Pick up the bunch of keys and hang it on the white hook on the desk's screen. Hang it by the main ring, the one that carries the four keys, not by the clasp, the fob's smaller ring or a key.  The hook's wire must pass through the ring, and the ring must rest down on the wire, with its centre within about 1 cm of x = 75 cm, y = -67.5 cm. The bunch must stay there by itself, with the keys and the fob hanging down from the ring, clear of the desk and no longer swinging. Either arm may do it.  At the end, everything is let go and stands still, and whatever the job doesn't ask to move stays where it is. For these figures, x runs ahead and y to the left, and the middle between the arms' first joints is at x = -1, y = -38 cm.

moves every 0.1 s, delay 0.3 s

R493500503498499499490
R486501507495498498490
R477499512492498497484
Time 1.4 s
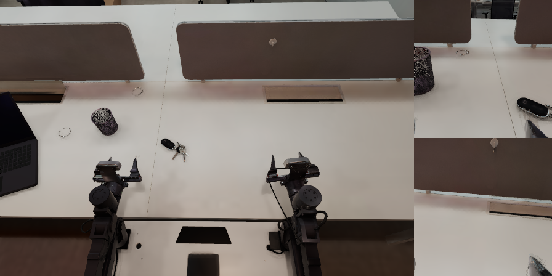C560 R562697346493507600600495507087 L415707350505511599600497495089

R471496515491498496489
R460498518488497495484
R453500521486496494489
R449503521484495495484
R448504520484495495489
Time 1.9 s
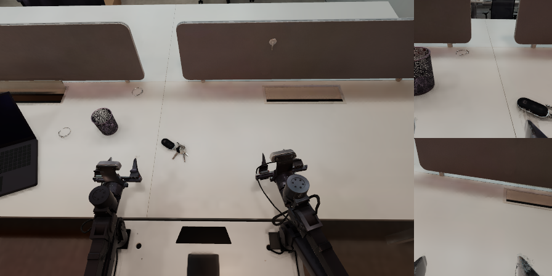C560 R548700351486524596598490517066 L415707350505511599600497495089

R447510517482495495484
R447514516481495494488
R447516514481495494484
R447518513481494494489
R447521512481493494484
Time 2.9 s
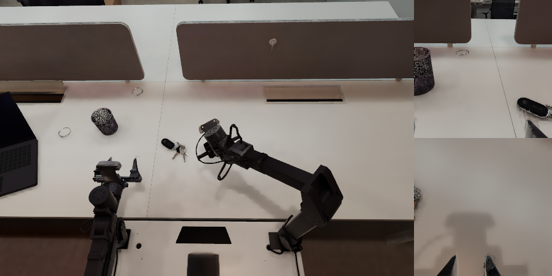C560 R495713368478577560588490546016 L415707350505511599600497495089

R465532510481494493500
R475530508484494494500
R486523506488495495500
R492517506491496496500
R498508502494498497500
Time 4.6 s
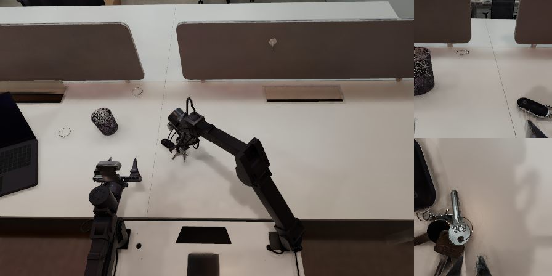C560 R472733377483596524580499559010 L415707350505511599600497495089

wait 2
R497503502
R495504505
R494506506
R495510504
R497509503499499499500
R498510502
R498511502
R497511502
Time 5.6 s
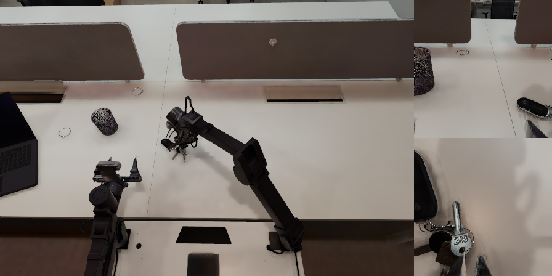C560 R469734379482595524580500560010 L415707350505511599600497495089

R498508502
R498505502
R498503502
R498503502
R498504501
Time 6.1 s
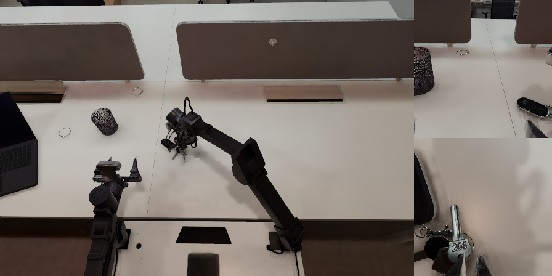C560 R469736379483596523580499560010 L415707350505511599600497495089

R499505501
R499504501
R500503500
hold
hold
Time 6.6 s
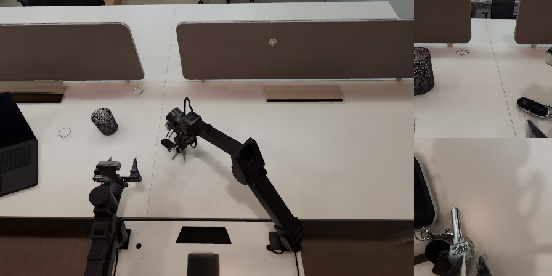C560 R469737380483596524580500560010 L415707350505511599600497495089

hold
hold
R500503500
R500506501
R500507501
R500508500
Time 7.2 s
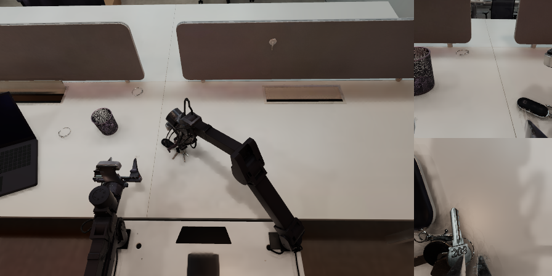C560 R469737380483596523580500560010 L415707350505511599600497495089

R500506500
R500505500
R500505500
R500506500
R500507499
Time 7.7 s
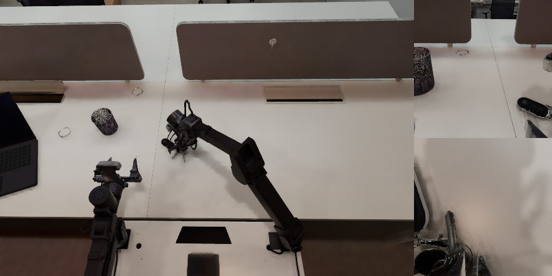C560 R469740380483596524580500560010 L415707350505511599600497495089

R500506498
R501505497
R501505497499499498491
R501505497499499498491
R503505497
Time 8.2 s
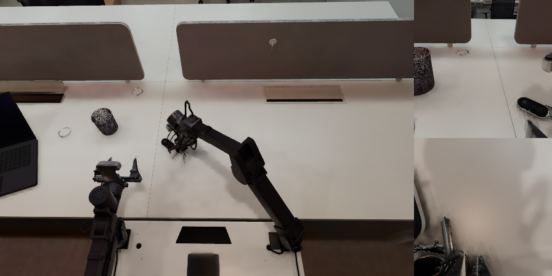C560 R469741381482595525580500560010 L415707350505511599600497495089

R503505497
R503504497
R503504498
R502504498
R503504498
R502503498
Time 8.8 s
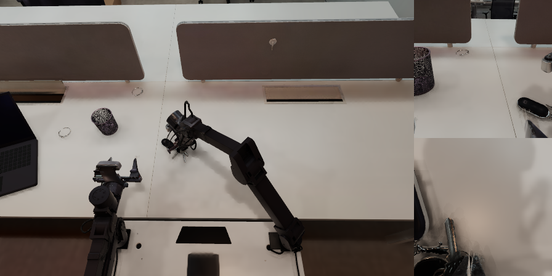C560 R468741380482595525580499560002 L415707350505511599600497495089

R502503498
R502503498
R502503498
R502503498
R502496499501501499499
R503490499503501499499
R504477500506501499499
R504465504510501500499
R505449512515501502499
R506436519520501504499
R511435525522501504499
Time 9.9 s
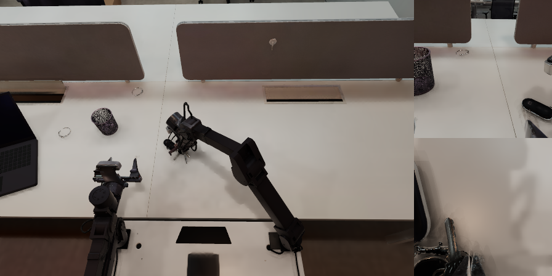C560 R471739379488595528579493560002 L415707350505511599600497495089

R515438527522501503499
R520443531522501503499
R523445533522501504499
R519453531519501504499
R514459526516501504499
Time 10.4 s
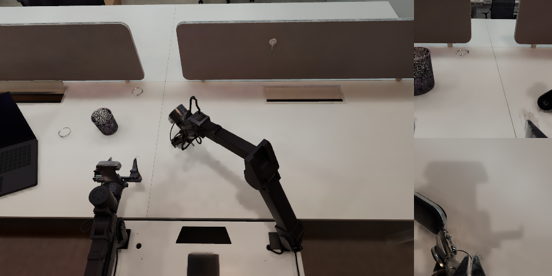C560 R480716387489584553578474557002 L415707350505511599600497495089

R505470517511501505499
R498477510508500505499
R495479507506500505499
R496479506506501505499
R496479506506501506499
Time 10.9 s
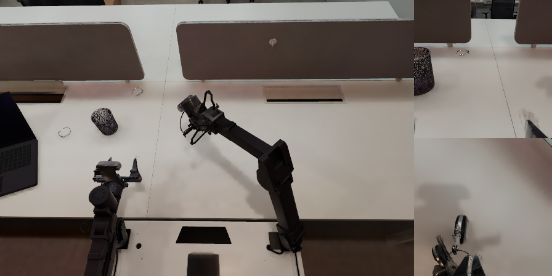C560 R487709393490577562578467553002 L415707350505511599600497495089

R496479507506501506499
R496484506505501504499
R498492503502501502499
R499496501
R499498501
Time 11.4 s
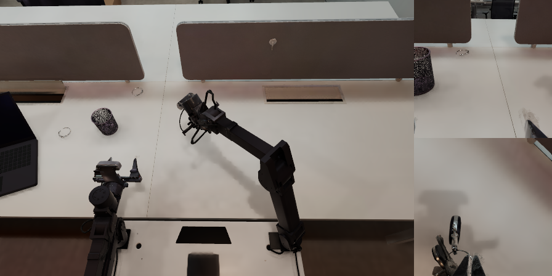C560 R486705395488574566579467552002 L415707350505511599600497495089

hold
hold
hold
R511497505504500500499
R522494510508500500499
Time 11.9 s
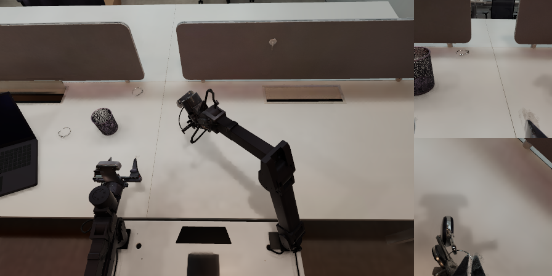C560 R486704395487574567580468551002 L415707350505511599600497495089

R540486520514500499499
R552481529520501499499
R557478533522501499499
R555478533523500498499
R552479533523499498499
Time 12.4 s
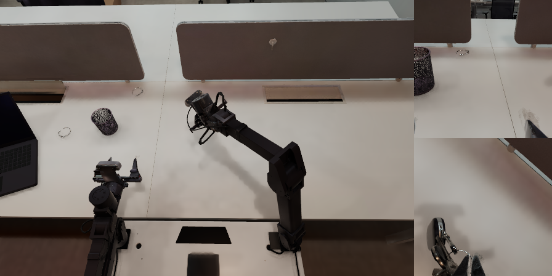C560 R499702400488564576580461546002 L415707350505511599600497495089

R550479533522498499499
R550479534522498499499
R550479534523498498499
R549480536523498498499
R547484538523498498499
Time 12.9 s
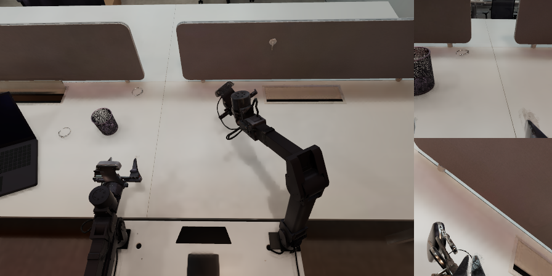C560 R527695415492537593580447528002 L415707350505511599600497495089

R545487539522498498499
R544486541522498497499
R541484545523498497499
R538485547523498497500
R529490544521498498500
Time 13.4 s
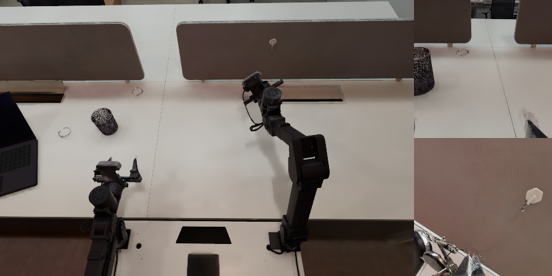C560 R554689437493501600579439506002 L415707350505511599600497495089

R522492541518499498500
R513494536515499498500
R506496531512499498500
R502498523507498499500
R501500517503499499500
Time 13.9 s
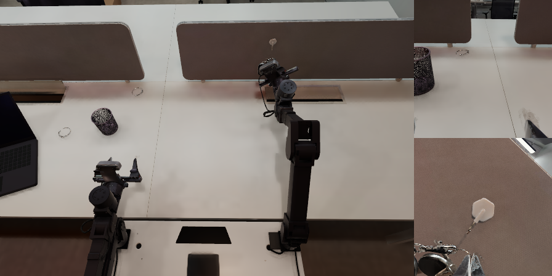C560 R568686457494475597577438489002 L415707350505511599600497495089

R499501510
R499503504
R500504501
R500503500
R499503500
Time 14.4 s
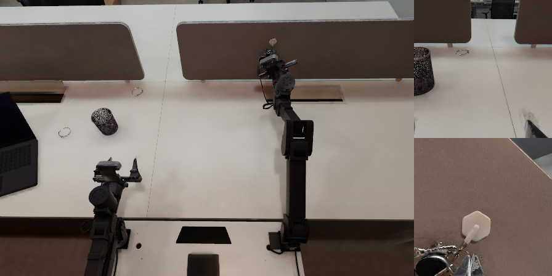C560 R568685464493469595577438485002 L415707350505511599600497495089

R499503500
R500503500
R499502500
hold
hold
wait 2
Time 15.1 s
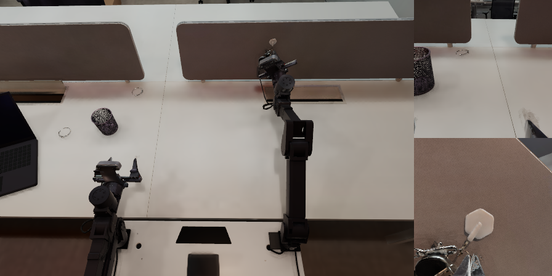C560 R568685464493469595577438486002 L415707350505511599600497495089

hold
R502500503
R504500505
R505500506
R505502508
R505503510498502501500
R500500500500500500500
R500500500500500500500
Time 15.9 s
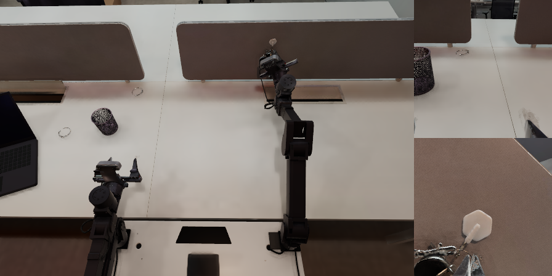C560 R569685465490467594576437486002 L415707350505511599600497495089

hold
R501494500
R501498501
R501498501
R501497501498499500500
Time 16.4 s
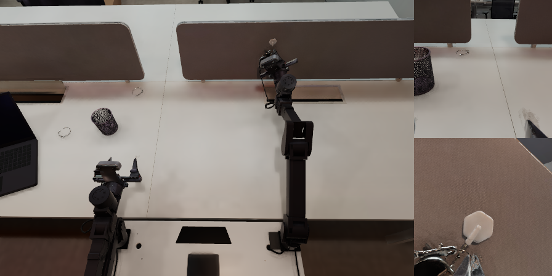C560 R568685466489467594576437487001 L415707350505511599600497495089

R501498501496499500500
R500499501492497500500
R501499501489495500500
R501498501488494500500
R502497501488494500500
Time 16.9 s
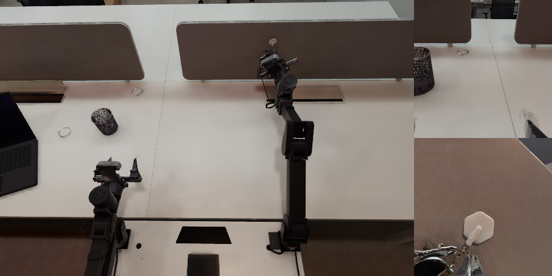C560 R568685466486472595576435493001 L415707350505511599600497495089

R502496501488494500500
R501495501488493500500
R501494501488494499500
R501495501488494499500
R501496500490495499500
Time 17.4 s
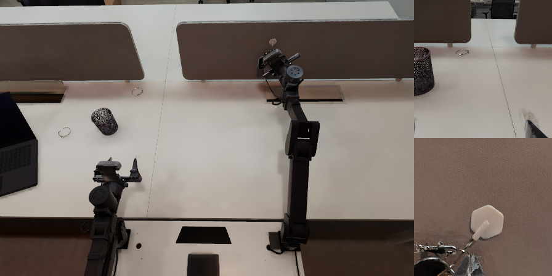C560 R569686467478489597575435510001 L415707350505511599600497495089

R500499501491495500500
R500504501494497500500
R500507500496498500500
R500505500
R501502500
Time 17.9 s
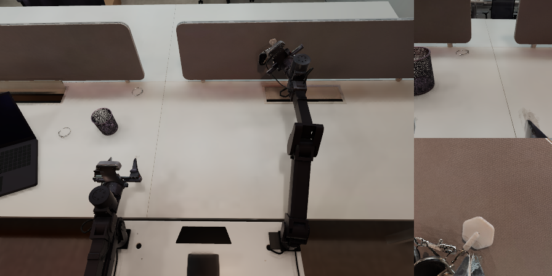C560 R569683468471502596574437524001 L415707350505511599600497495089

hold
hold
hold
hold
hold
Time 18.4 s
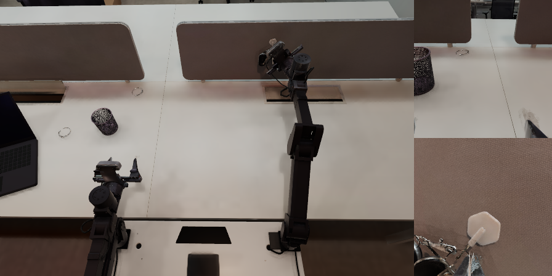C560 R569684468470504595574437525001 L415707350505511599600497495089

hold
R500502502
R501504504
R502505503
R501506503
R500505504
R500505503
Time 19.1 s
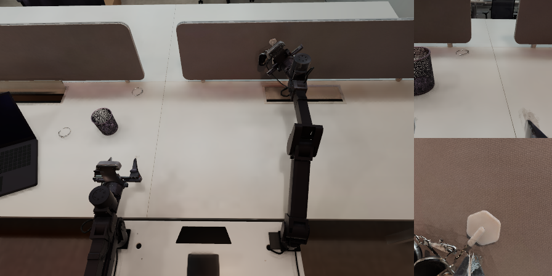C560 R570685469470504595574437526001 L415707350505511599600497495089

R500507502
R500505502
R500506502
R500505501
R500504501
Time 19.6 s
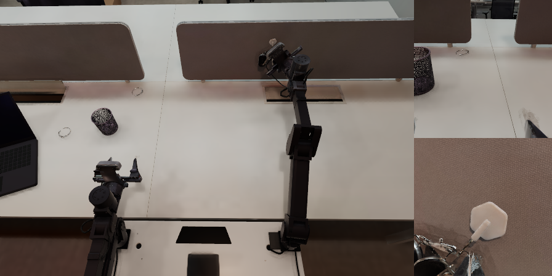C560 R570687470470503595574437526001 L415707350505511599600497495089

R501504501
R500504501
R500504501
R501504501
R501504501
R501503501
R501503501
R501502501
R501501500
hold
R502500500
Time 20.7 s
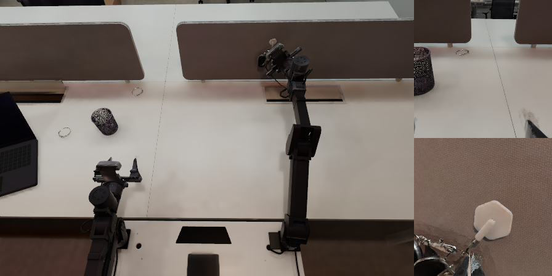C560 R569688470469503595573437526001 L415707350505511599600497495089

R502501500
R502500500
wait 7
R501501500500500500514
R501500500500500500508
hold
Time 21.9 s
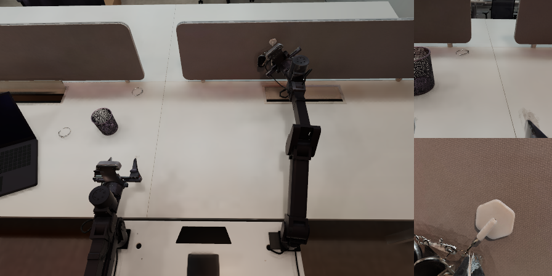C560 R569688470470503595574437526003 L415707350505511599600497495089

R499502499
hold
hold
hold
R500501498
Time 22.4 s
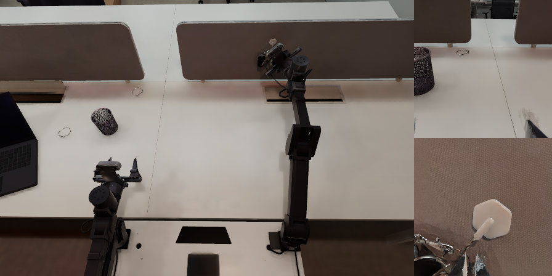C560 R570688470471503596574437525007 L415707350505511599600497495089

R502499497
R503498494
R498493489
R496485480504498500514
R497480473506498499514
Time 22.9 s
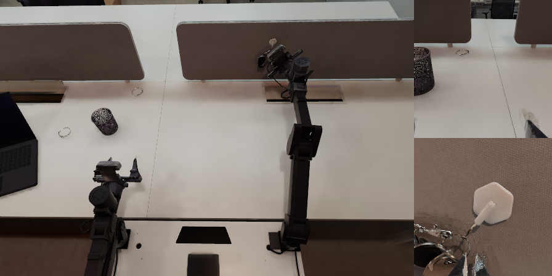C560 R573693469472508596575439527007 L415707350505511599600497495089

R498479471507497499523
R501481475507498499516
R499484480506498499509
R496485484505497500500
R493485490505497500500
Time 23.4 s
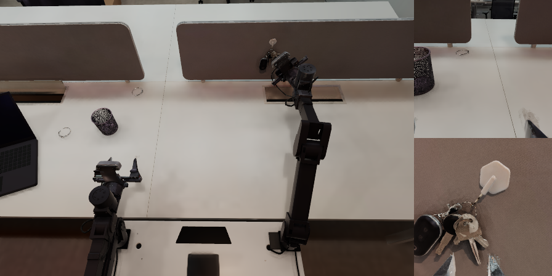C560 R576692458472508596575439527034 L415707350505511599600497495089

R494486492505497500506
R494487492505498500506
R494487491504498500500
R494486492504497500500
R494486492505497500500
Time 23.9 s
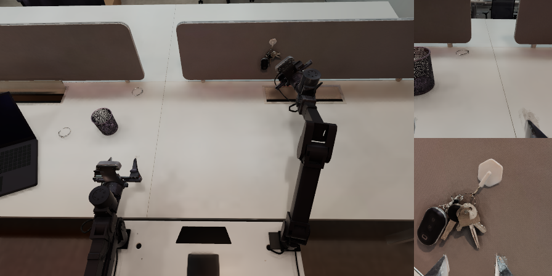C560 R578692452472507596575439526040 L415707350505511599600497495089

R494487492504498500500
R493488494504498500500
R492487497504498500500
R492488499504497500500
R492489500504497500500
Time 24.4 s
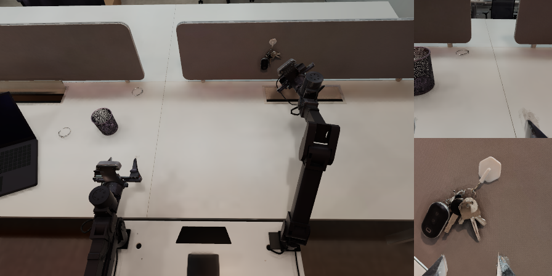C560 R579691449472507596575439526040 L415707350505511599600497495089

R492488500504498500500
R492488500504498500500
R494491500503498500500
R496493500
R497495500
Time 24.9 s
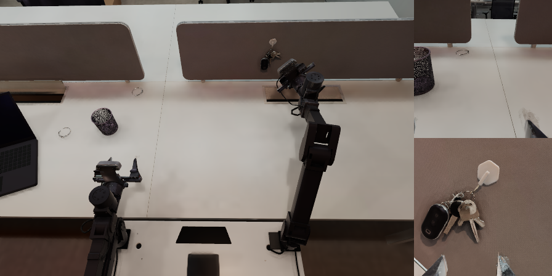C560 R579690449472505596575438525040 L415707350505511599600497495089

R498497500
hold
hold
hold
hold
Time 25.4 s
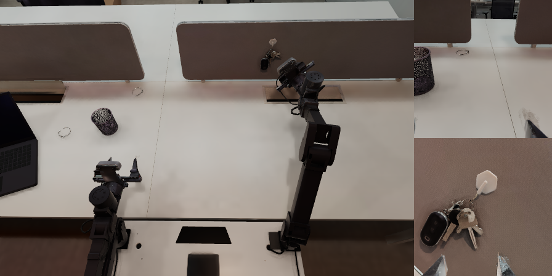C560 R577688449470504595574438525040 L415707350505511599600497495089

hold
hold
hold
hold
hold
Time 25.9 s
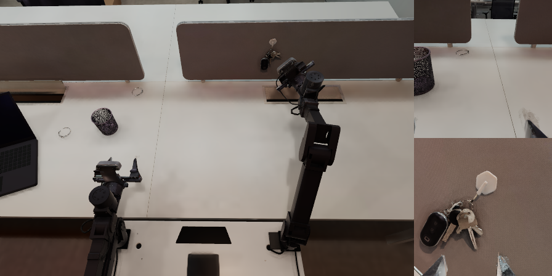C560 R577688449470504595574438525040 L415707350505511599600497495089

hold
hold
hold
hold
hold
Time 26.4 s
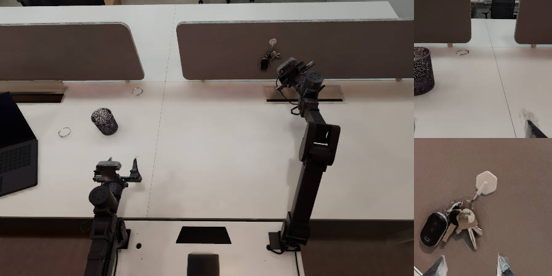C560 R577688449470504595574438525040 L415707350505511599600497495089

done
